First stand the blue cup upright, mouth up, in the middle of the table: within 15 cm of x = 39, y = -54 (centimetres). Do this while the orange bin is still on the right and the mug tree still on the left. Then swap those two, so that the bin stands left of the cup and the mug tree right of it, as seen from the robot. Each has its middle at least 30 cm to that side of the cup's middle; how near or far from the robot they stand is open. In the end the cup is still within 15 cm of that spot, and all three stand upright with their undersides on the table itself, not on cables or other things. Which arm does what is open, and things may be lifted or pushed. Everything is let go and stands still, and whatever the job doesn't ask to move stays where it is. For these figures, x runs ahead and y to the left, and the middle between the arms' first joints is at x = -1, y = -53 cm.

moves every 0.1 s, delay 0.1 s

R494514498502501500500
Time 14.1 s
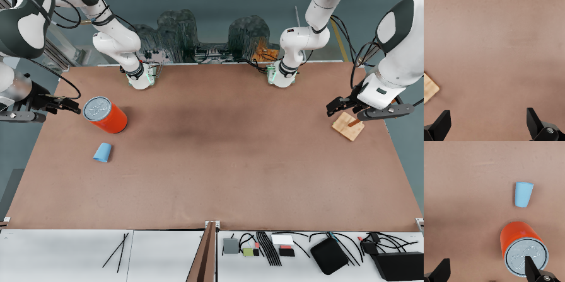C570 R353646333497599512400497499089e356599440 L613645331506600501401507490089e618598445

R488527496504501500500
R485533495504502500500
R481540493505502499500
R480542493505502499500
R480543493505501499500
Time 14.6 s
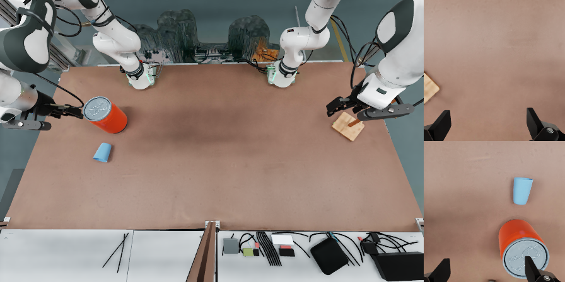C570 R349656332497598517400496502089e356600437 L613645331506600501401507490089e618598445

R480543493505501499500
R481543493505501499500
R481543493505501498500
R481543492505501498500
R481543492505501498500
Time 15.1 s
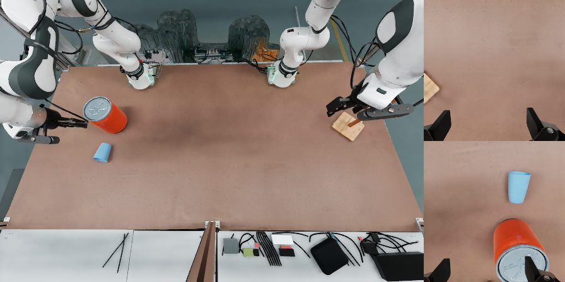C570 R341673330498597525400496504089e354603430 L613645331506600501401507490089e618598445

R482543492505502498500
R483543492505502498500
R483543492505502497500
R483543491505502497500
R483543490505502497500
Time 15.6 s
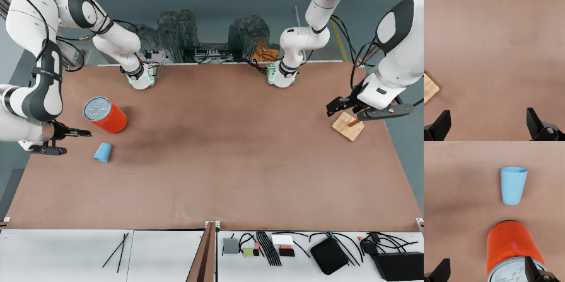C570 R334690328499594533400496507089e352608422 L613645331506600501401507490089e618598445

R482542489505502497500
R483541487505502497500
R482541486505502497500
R482541485505502496500
R481541484504502496500
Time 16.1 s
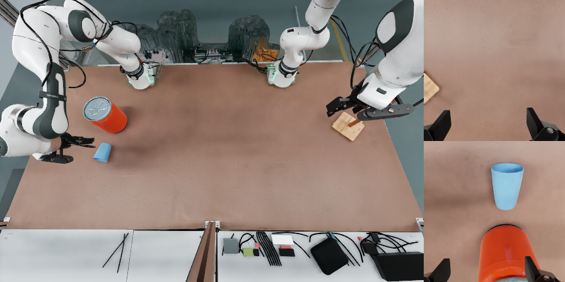C570 R327707327501591541401497510089e349615412 L613645331506600501401507490089e618598445

R481541484504502497500
R481542484504502497500
R482542484504502497500
R485540485502501497500
R488535486
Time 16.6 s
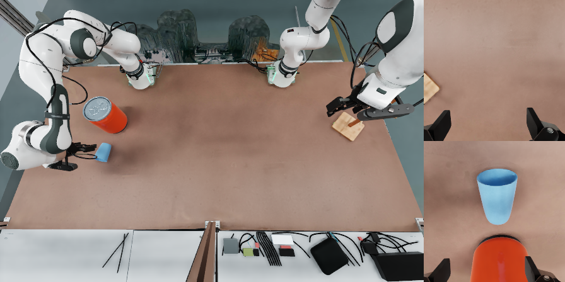C570 R319723325504588547401497512089e345626402 L613645331506600501401507490089e618598445

R492529487
R495522489
R496516490
R497512491
R498507492
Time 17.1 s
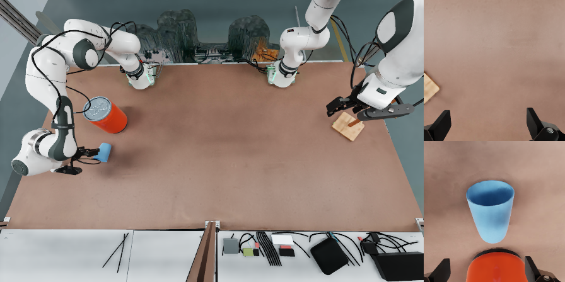C570 R316735323504588548401498512089e343633397 L613645331506600501401507490089e618598445

R498506492
R499507492
R499508493
R500510493
R500510493
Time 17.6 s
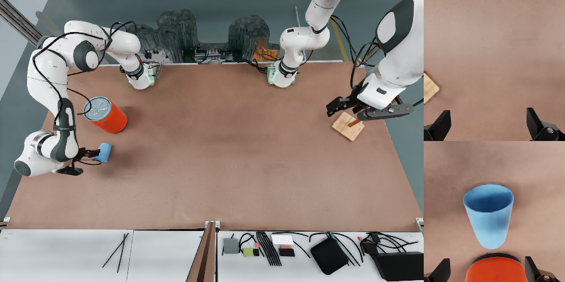C570 R316738323504588548401498512089e343634397 L613645331506600501401507490089e618598445

R500507493
R500504494
R500501494
R500499493499500497500
R500499493499500497500
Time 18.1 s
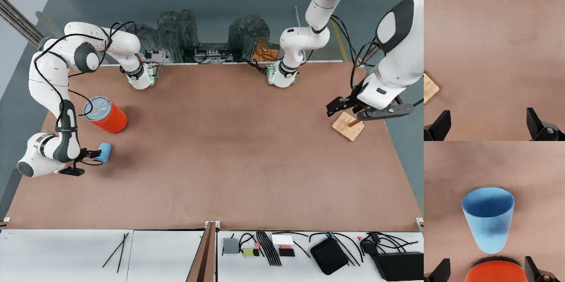C570 R315740323504588548401498512089e343635396 L613645331506600501401507490089e618598445

R500499494
R500499496
hold
hold
R501499501
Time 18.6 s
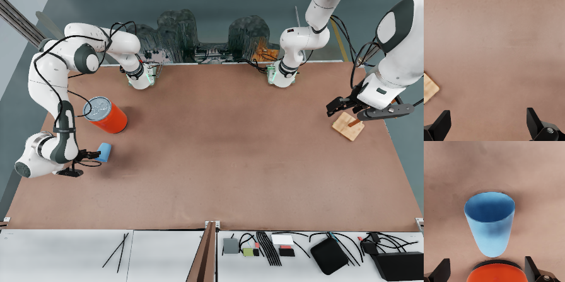C570 R315740321506588547401500512089e342636395 L613645331506600501401507490089e618598445

hold
hold
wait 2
R500515501
R500529502
R499535501
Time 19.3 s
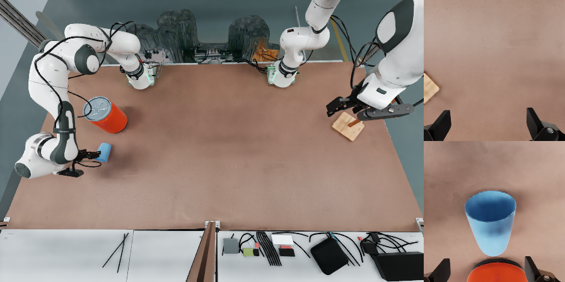C570 R316741321506588548401501512089e342638395 L613645331506600501401507490089e618598445

R498540500
R498537500
R498532499
R499525499
R499520498
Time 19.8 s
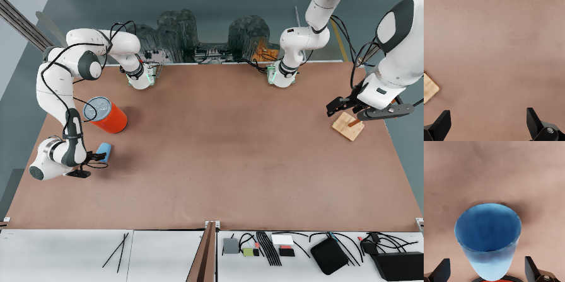C570 R315754322506587549401500512089e342643392 L613645331506600501401507490089e618598445

R499516498
R499513498
R499510498
R499510498
R499510498
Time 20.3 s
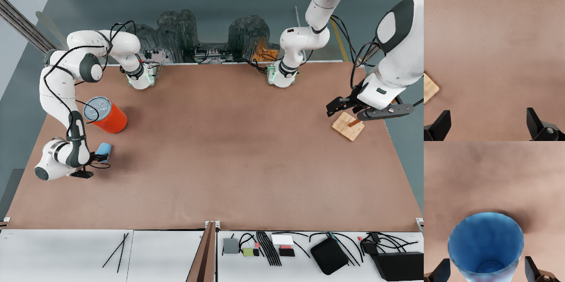C570 R315758322506587549401500512089e341645391 L613645331506600501401507490089e618598445

R500512498
R500512498
R500509498
R500507498
R500504497
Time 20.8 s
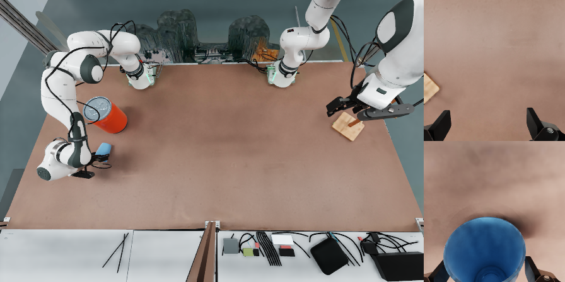C570 R315761323506587549401500512089e341646391 L613645331506600501401507490089e618598445

R500503497
R500503497497500500460
R500503497497500500460
R500502499498500500460
R501502501499500500460
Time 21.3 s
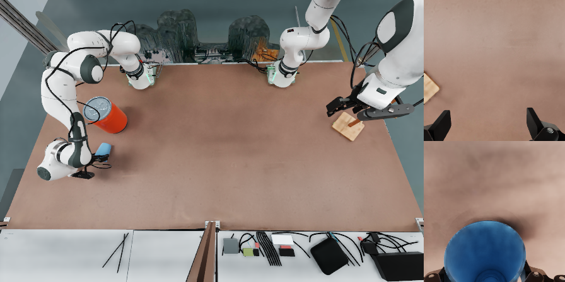C570 R315761321506588548401500512075e341647391 L613645331506600501401507490089e618598445

R501502501499500500460
R501502501499500500460
R501502501
R501502501
R501502501
R501502501
R501502501
R501502501
R501501501
R501501501
R501502501
R501501501
R501501501
R501501501
R506483502
R511465502498499500490
R529453503494493500490
R546444506491487501490
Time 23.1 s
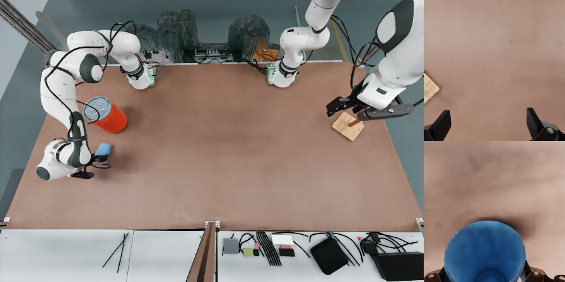C570 R316759320506588546401500512076e342644392 L613645331506600501401507490089e618598445

R556450511490483501490
R558459517490481502490
R552471521490480503490
R546481522490480502490
R543486521490480502490
